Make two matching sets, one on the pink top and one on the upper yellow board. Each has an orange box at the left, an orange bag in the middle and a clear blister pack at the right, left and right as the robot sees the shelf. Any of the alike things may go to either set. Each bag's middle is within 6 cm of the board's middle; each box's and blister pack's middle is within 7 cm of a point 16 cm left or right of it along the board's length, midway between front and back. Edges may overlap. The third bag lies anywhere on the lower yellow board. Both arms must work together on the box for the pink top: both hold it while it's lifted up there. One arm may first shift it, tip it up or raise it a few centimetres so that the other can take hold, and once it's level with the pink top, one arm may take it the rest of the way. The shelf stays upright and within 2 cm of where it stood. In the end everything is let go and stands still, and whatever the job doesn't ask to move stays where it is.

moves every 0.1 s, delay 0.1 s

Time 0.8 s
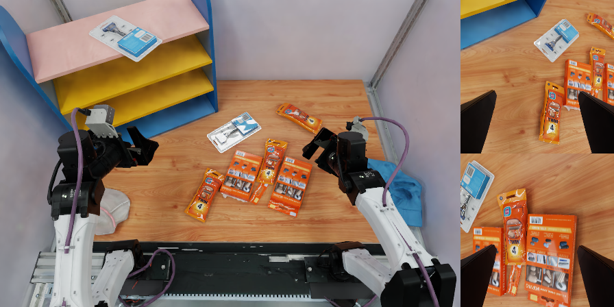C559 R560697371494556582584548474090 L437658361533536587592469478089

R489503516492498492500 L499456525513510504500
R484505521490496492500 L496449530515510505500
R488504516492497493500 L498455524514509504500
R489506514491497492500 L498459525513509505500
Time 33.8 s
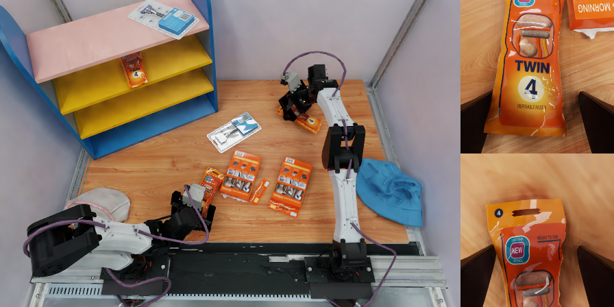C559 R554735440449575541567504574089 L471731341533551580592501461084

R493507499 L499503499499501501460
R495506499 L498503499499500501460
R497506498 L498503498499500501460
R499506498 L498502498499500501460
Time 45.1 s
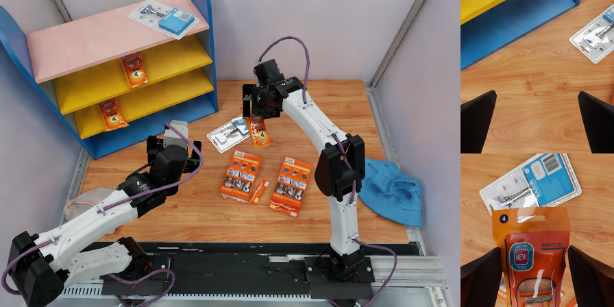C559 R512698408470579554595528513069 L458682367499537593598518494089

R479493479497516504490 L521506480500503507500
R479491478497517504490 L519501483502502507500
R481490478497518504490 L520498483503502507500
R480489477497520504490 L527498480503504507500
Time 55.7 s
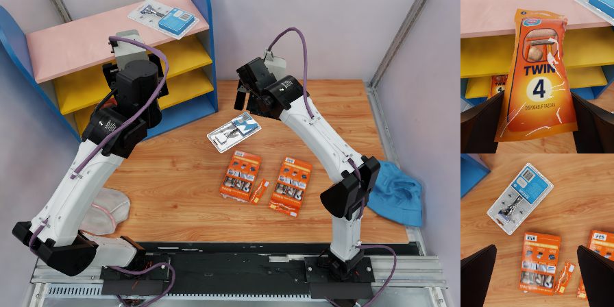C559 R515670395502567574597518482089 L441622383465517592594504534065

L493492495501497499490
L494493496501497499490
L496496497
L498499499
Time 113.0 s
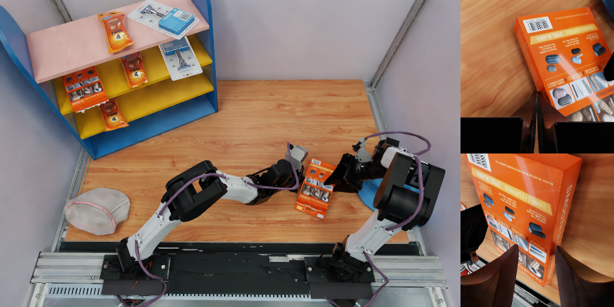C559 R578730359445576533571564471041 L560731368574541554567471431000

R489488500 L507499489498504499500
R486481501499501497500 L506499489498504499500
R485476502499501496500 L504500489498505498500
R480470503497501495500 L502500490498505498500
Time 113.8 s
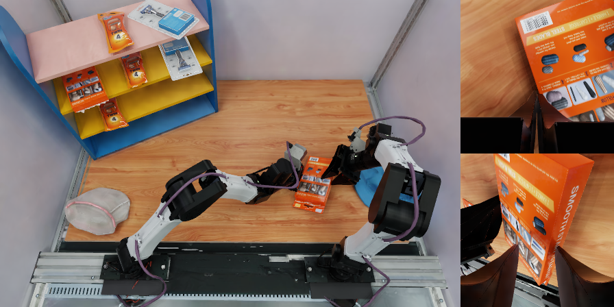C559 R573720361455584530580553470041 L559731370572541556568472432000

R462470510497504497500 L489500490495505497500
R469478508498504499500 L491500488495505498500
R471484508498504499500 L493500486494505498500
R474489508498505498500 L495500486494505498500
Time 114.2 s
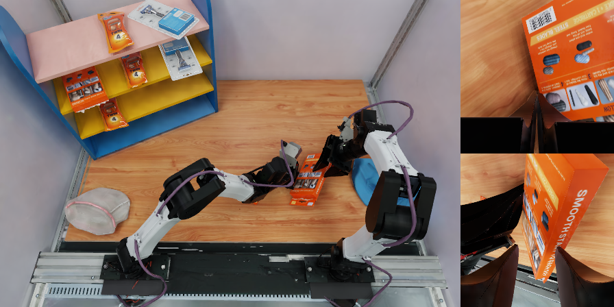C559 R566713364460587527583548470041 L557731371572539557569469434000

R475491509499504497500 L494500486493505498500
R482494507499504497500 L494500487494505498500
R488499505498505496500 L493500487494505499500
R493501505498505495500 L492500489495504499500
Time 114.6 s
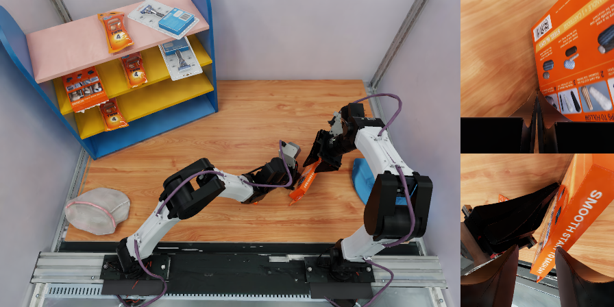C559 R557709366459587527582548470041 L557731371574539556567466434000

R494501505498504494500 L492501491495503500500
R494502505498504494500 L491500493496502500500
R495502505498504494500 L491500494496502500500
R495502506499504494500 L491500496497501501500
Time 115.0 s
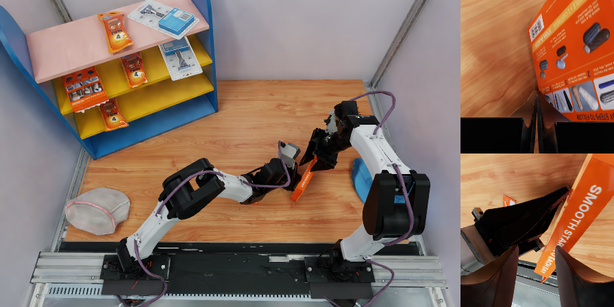C559 R554708367460588526583546469041 L557731368576539552565462434000

R497502506499504495500 L493501500
R500502505500504495500 L495500503
R503502504500504496500 L496500504
R503502504501504496500 L498500503
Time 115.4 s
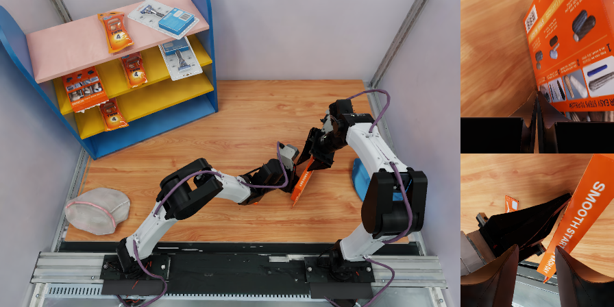C559 R552708367462589524583545468041 L556731366577540550564461434000

R503501504501503496500 L498500503
R503501504501503496500 L498500503
R503501504501502496500 L499500503
R502500504501502497500 L499500503
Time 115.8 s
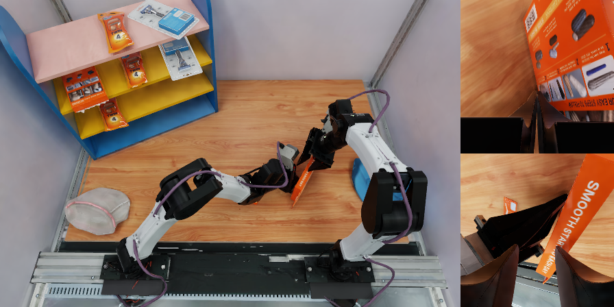C559 R552709367464590524584543466041 L556731366577541550564461434000

R501500503 L499500503
R501500503 L499500502
R500500502 L499500502
R500499502
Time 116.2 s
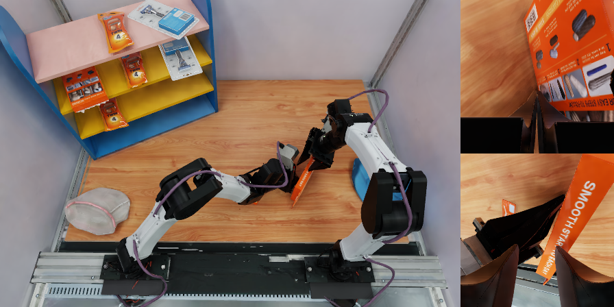C559 R553709367466591525584541464041 L556731366577541550564461434000

R500499502
R500499502
R500499502
hold
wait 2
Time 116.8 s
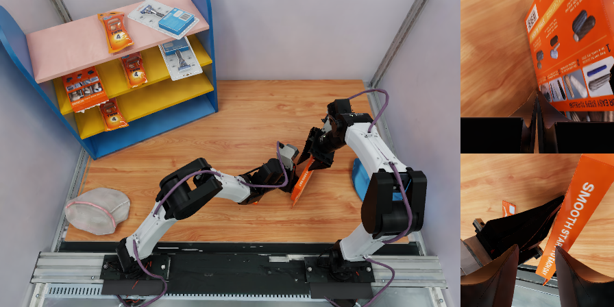C559 R553709368466591525584541465041 L556731367577541550564461434000

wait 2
L489491500503497502500
L479483498506495504500
R500496500 L471479488509493506500
R500493500 L471474480512493506500
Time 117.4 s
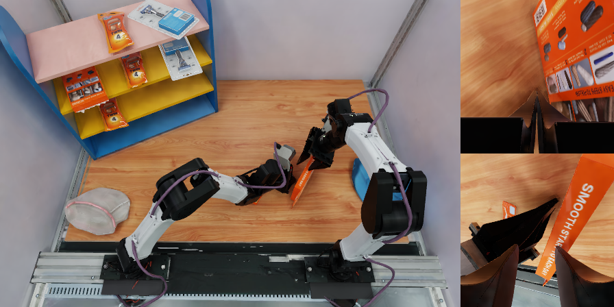C559 R553709368466590526584541465041 L551731366573543553568464436000

R500491500 L479475479512493504500
R500487497 L485477469513495504500
R500483493 L487479466514494504500
R500481491497500500500 L484482466514493505500
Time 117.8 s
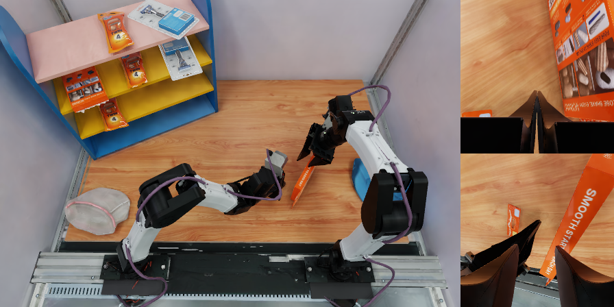C559 R553706370466590529584543466041 L541727359566544561575475438000

R502485490495501498500 L488478465515492504500
R503491489494502495500 L493476467515491503500
R503496488494502495500 L497479476513493501500
R504500488493505491500 L503484480511493502500
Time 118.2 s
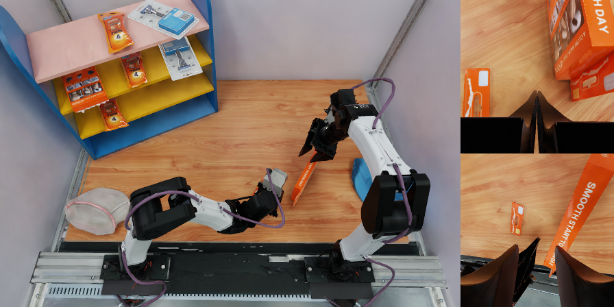C559 R553701371468590529585541466041 L537723346559541569579487440000

R505503489492507489500 L505489485509493502500
R507503490492508488500 L509490484508494502500
R507503492493507490500 L512490485507496502500
R508506491492507489531 L515490487506496501540
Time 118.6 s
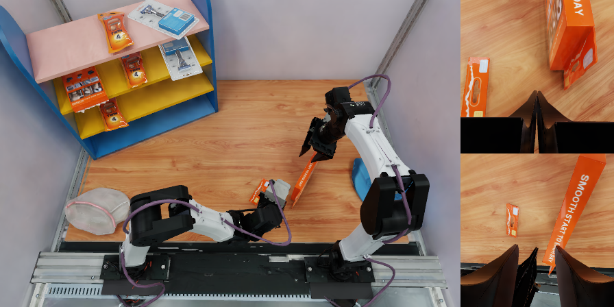C559 R554700371477593529587533462041 L536721341554538575582494443000

R508507491492507489531 L514493490505496501540
R507507491492507489523 L514498490504497501540
R508507491492507489500 L513501489504498502527
R508507491492507490500 L512503490503499502523
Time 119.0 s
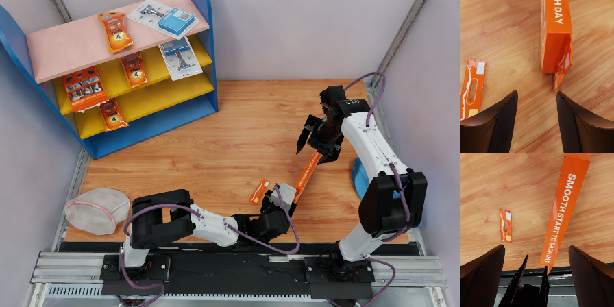C559 R555701371487595527587524457071 L539718339552535578584497446047

R510507492491509486500 L512502491503499501513
R512507491490511482500 L512501492
R511507491491509485500 L511501493
R510506489492507489500 L510502494
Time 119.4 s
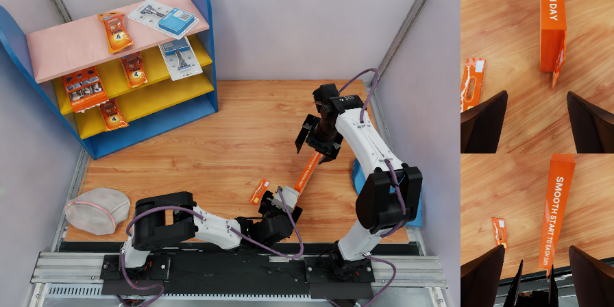C559 R556701372499597525586513451071 L539718337550534580585499447064

R510505488494505493500 L510502494
R508504489495504495500 L511502494
R506504491495503496500 L511502494
R505504491495502497500 L509502494
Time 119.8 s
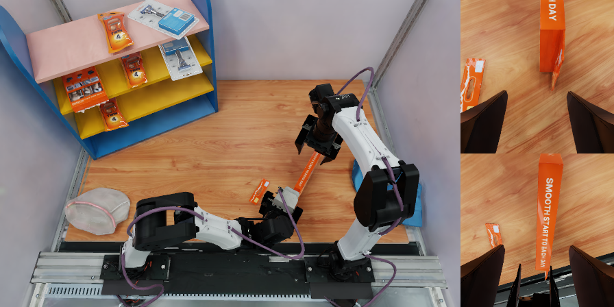C559 R558702371505597523585508448071 L540718337550534580585500447064

R504504491495502497500 L505500496
R502503494496501498500 L503498499
R501503496 L502497501
R500501499 L502498501
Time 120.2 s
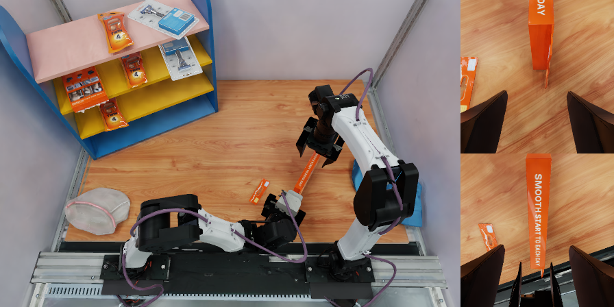C559 R559703369508598519584503446071 L542719336550533580585500447064

R499500500
hold
hold
hold
hold
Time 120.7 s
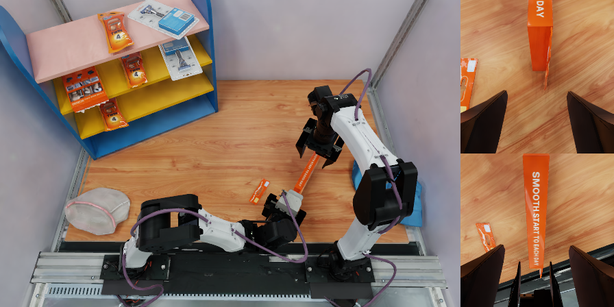C559 R559703369509598518584502446071 L542719336550533580585500447064

hold
hold
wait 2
R501509500 L508501510500500501500
R502519498 L516503520500500502500
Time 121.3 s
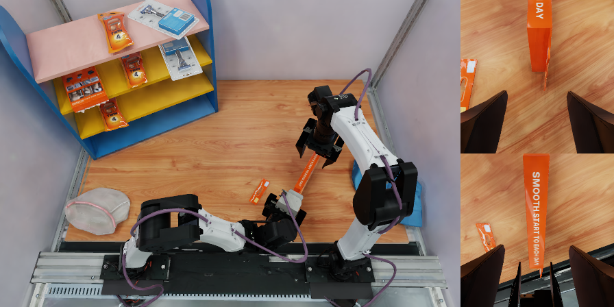C559 R559703369509598518584502446071 L542718336550533580585500447064

R503530499 L522505529
R504537499 L522509534500500504500
R504533503 L516511532500501504500
R504529507503500501500 L514510526499502504500
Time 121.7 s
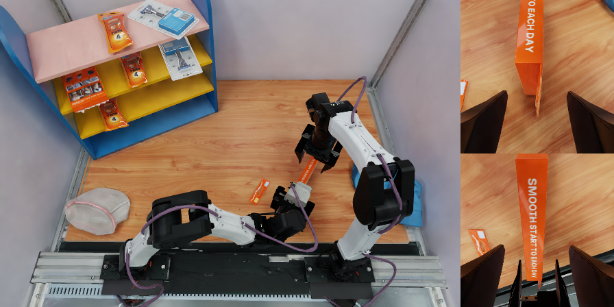C559 R559711367509598516584501446071 L550718344549531582586499449064

R504522507503500501500 L509508516499503504500
R504517505 L507505510499503503500
R503512502 L504504504499503503500
R504510500 L501505502498503503500
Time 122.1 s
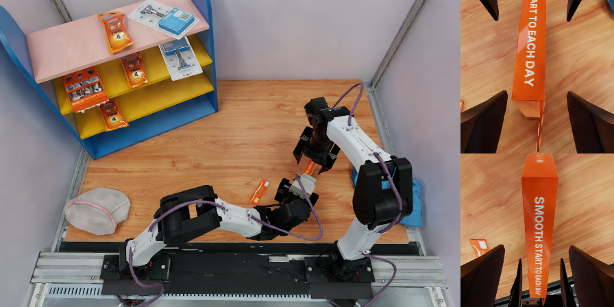C559 R559715369508598519584504446071 L553720349549531582586501449064

R504509497 L500506500498503503500
R504509496 L499506500498502503500
R504509495498499500460 L499505501498502502460
R504508496498499500460 L499505501498502502460
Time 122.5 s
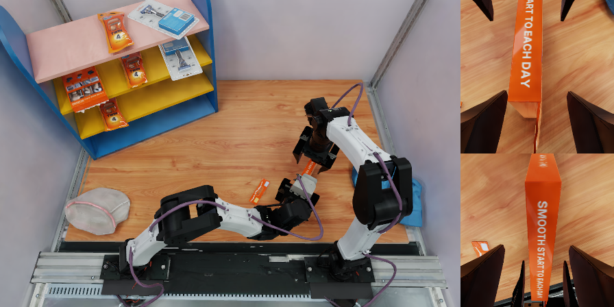C559 R559716370508598520584504446066 L553720349549531581585501448059

R503505499499499501460 L499504501499502502460
R501502501500500501466 L499503501499501501474
R499501501500500501471 L500502500499501501478
R497500501501500501483 L500502498500501501483
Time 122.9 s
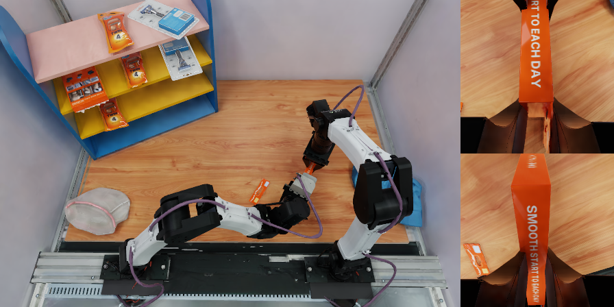C559 R561717369509598518585502447017 L553721350549533581585502447017

R497500501500500501484 L500501498500501501484
R497500501500501501484 L500501498500501501484
R498500501 L499501500
R498500501
hold
R498499501 L500500499
R499491501 L499492499
R499483501 L499484499
R499472501 L499473499
R500461501 L500462499
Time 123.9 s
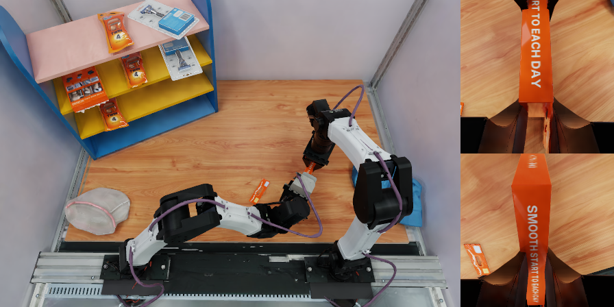C559 R560717369508598518585503447017 L553720350549533581585502447017

R500464498 L500466499
R501474496 L501476497
R501484495 L502486495
R502487495 L502489495
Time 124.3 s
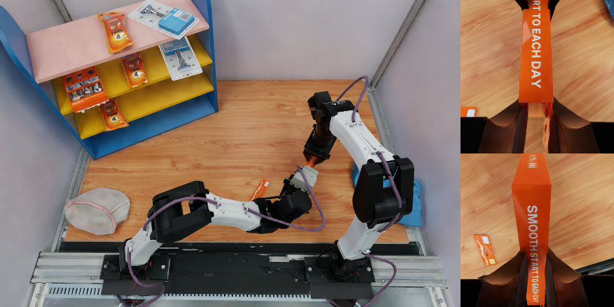C559 R560711370507598519585504447017 L552714352548534581585503448017

R502487495 L502489495
R502487495 L502489495
R502488495 L502490496
R502490495 L502492496
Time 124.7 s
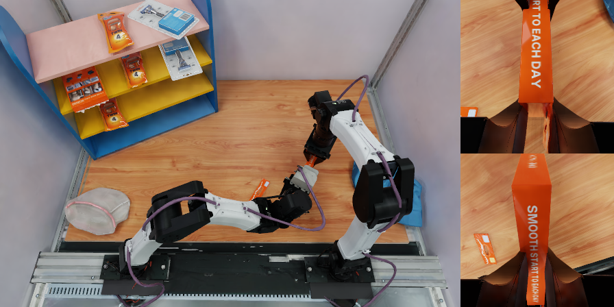C559 R560710370507598518585504447017 L552713352548534581585503448017

R501493496 L503495497
R501495497 L502496497
R501496499 L502497498
R500497500
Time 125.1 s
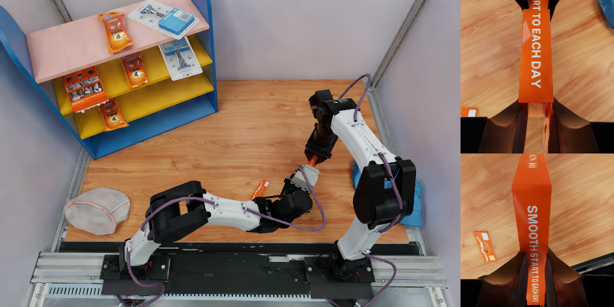C559 R560708370508598518584503446017 L552711351549534580585502447017

hold
hold
hold
R484487503503498506490 L485488503503499506490
R470474504506498512490 L470474505505498512490
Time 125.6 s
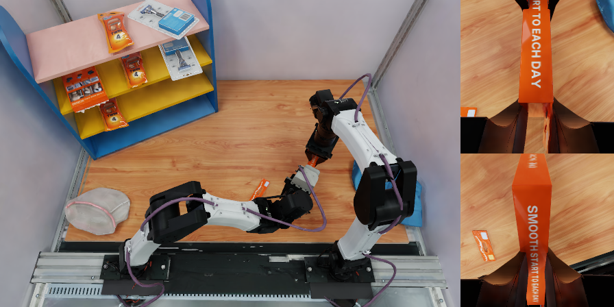C559 R561707369509598518584503446017 L553711350549533580585502447017

R457462506509497517490 L456463507508497517490
R448458508510497521490 L447459508509497521490
R444461509510496522490 L444461509510496522490
R444464511510496522490 L444464511509496522490
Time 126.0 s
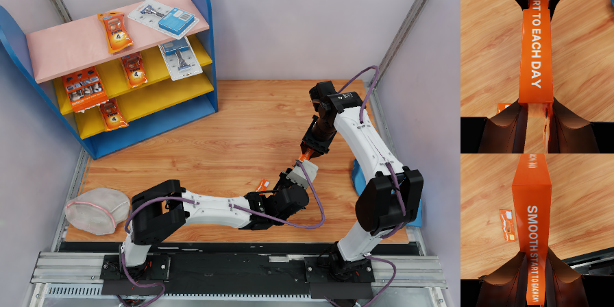C559 R551695370495597526583518448017 L543698351544534583584518449017

R443466512510496522490 L444465511509496522490
R443465513510496522490 L444465512509496523490
R442464513510496522490 L444464512510496523490
R441464514511495523490 L444464513510496523490
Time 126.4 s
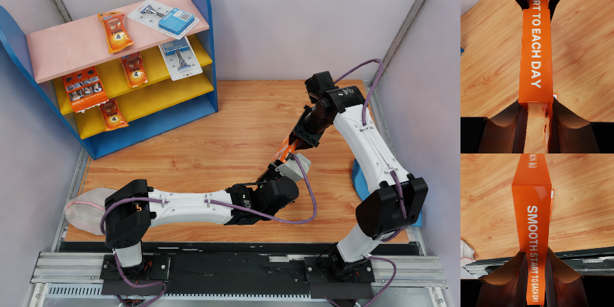C559 R538682371476591533579538452017 L529686352535534587580538453017

R440464515511495523490 L444464513511496523490
R440464515512495523490 L444464513511495524490
R440464516512495523490 L444464513511495524490
R440463516512494523490 L445463513511495524490
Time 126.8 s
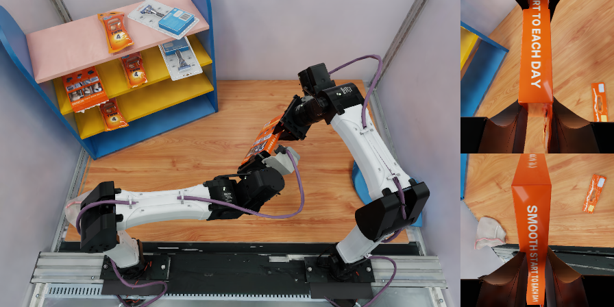C559 R524670373458581541570557457017 L515673354527532591571557458017

R440462516512494523490 L446463513511495524490
R439462516512494523490 L446462513511495524490
R439463516512494523490 L446463513511494524490
R438463516512494523490 L446464513511494524490
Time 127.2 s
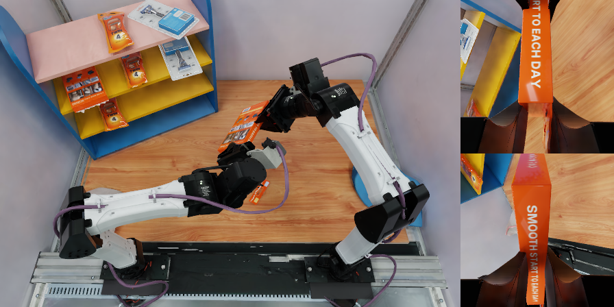C559 R510658374443567547557574465017 L501661356520527594559573466017

R438463516512493523490 L446464512511494524490
R437464517512493523490 L446465512511494524490
R436466517512493523490 L447467512511494524490
R436467517512493523490 L448468512510494525490
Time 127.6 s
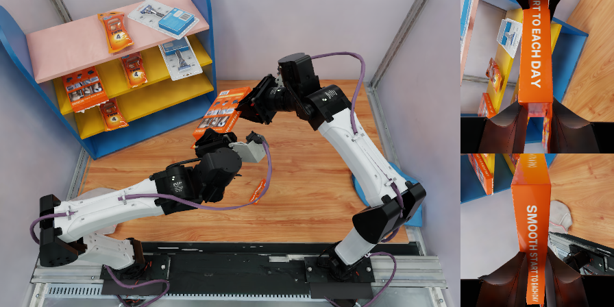C559 R496645376430549552542587474017 L487648358514520597544587476017

R437466517512493523490 L450467512510494525490
R438465517512493523490 L451467512510494525490
R439465517512494523490 L451467512510494524490
R440466516512494523490 L452468512510494524490
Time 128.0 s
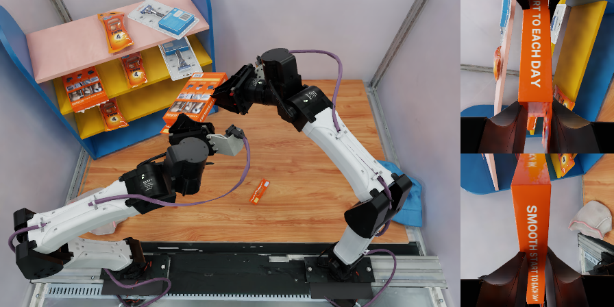C559 R483635378421531553526595483017 L474638360508513599528595485017

R441465516512495523490 L454468512510495525490
R442465515512496523490 L455467512510495525490
R458475513509497517490 L470479510507497519490
R474487510506499512490 L486491508504498513490
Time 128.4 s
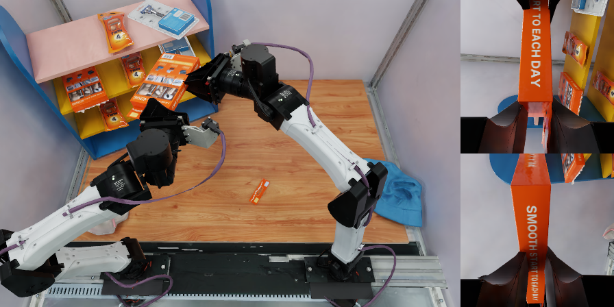C559 R465623381414507550505600495017 L456626363501503600507600497017

R488497509504500506490 L499501507501499508490
R492502509503501504490 L503506508500499505490
R493504509502501503490 L503508508499499504490
R493505509502501503490 L503509508499499504490
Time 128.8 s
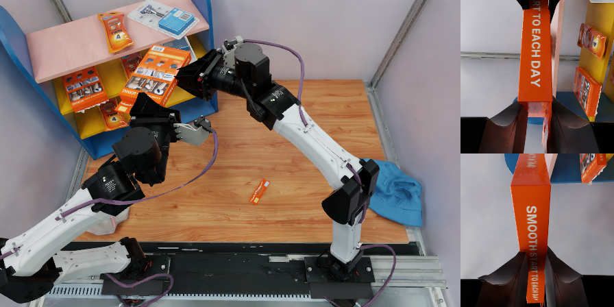C559 R462620381413501550500600498017 L453622363500500600501600500017

R493506508 L504510507499499503490
R493506507 L504510506
R495505505 L504507503
R497502504 L503504502
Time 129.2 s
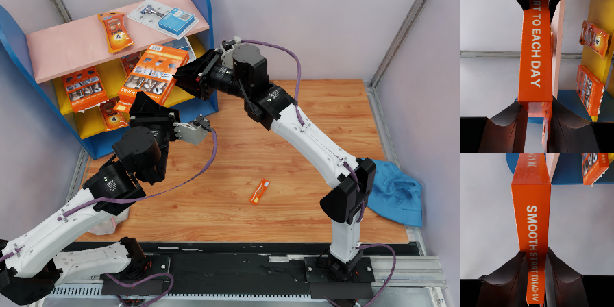C559 R461621382413499549498600499017 L452623364499499600499600501017

R499501502 L504503501
L504503501
L504503501
L504502501
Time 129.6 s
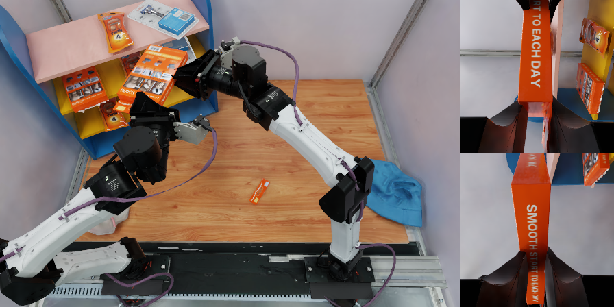C559 R461622383413498549497600498017 L452624364497499600498600501017

L504502500
L504502500
L504501500
L503501500
L503501500
L503501500
L503501500
L503501500
L503501500
L503501500
L503501500
L502501500
L502501500
L502501500
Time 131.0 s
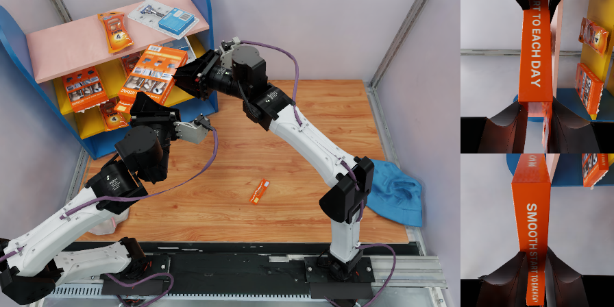C559 R461622383413498550497600499017 L452624364497499600499600501017

L502500500
L502500500
R500499500500500500539 L502500500
R500499500500500500539 L502500500
R500499499500499500534
R501500498499497500500 L486493498502494498490
R501499496500496500500 L479489497503491497490
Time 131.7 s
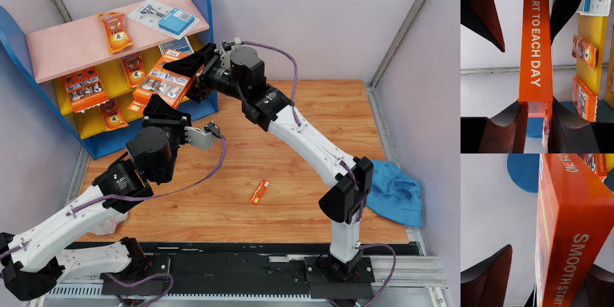C559 R460622384415498553497600499055 L459628365506503600495600497017

R501498496500496500500 L479489497503491496490
R501498496500497500500 L481489497503492496490
R502498498 L484490497503493497490
R503498499 L488492498502495497490
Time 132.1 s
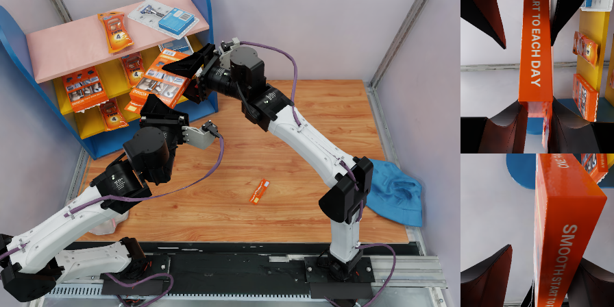C559 R460622383414498551497600499055 L457627365504502600495600498017

R516498492 L494493499502497498490
R529499485 L497494500501498498490
R530499485 L499495500
R539489481 L493495502501496499490
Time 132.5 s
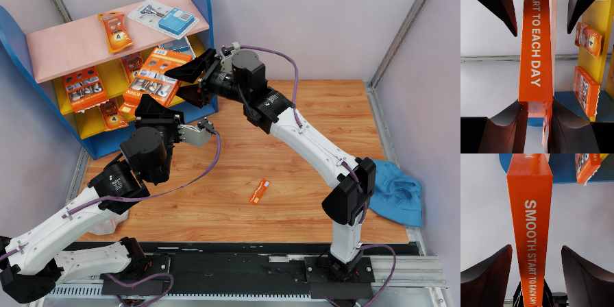C559 R462626381413502549500600496055 L454626365499502600496600498017

R541481477504501504500 L486495503501492499490
R546489474503500503500 L480496504501489499490
R535491480502500502500 L486498503500492500490
R534493481502500502500 L483498503500490500490
